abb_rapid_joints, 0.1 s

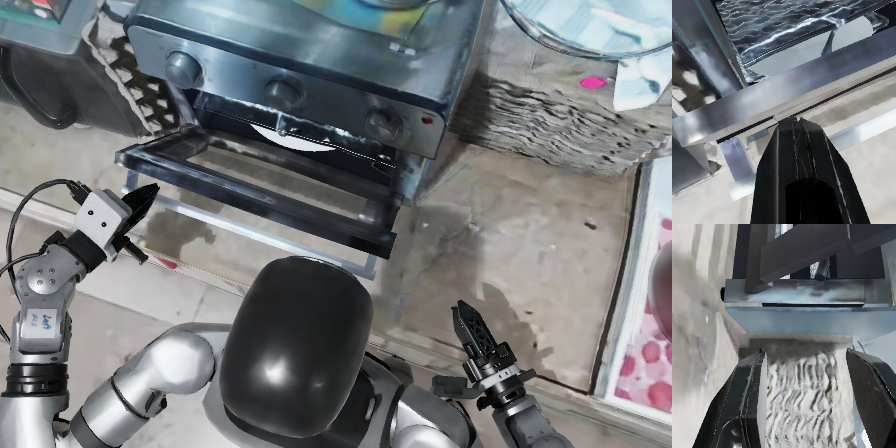R joints 51 -66 -11 -30 -52 -27 -41, 161 -156 129, 72 70 -6, 3 4 100, 43. L joints 67 41 78 -41 -66 12 -39, 168 280 206, 91 -28 -31, -36 -91 -22, 0. Camera -3 -33 950, 27 9 -96, 32 -95 0
T_ROB_R: MoveAbsJ [51.0,-66.4,-11.5,-30.0,-52.4,-26.6,-40.7], vmax, fine, tool0;
T_ROB_R: g_MoveTo 43.4;
T_ROB_L: MoveAbsJ [67.3,41.3,77.9,-41.2,-66.4,12.2,-39.3], vmax, fine, tool0;
T_ROB_L: g_MoveTo 0.0;

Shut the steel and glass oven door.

T_ROB_R: g_MoveTo 44.2;
T_ROB_L: MoveAbsJ [71.5,54.5,88.8,-36.8,-80.8,20.7,-30.3], vmax, fine, tool0;
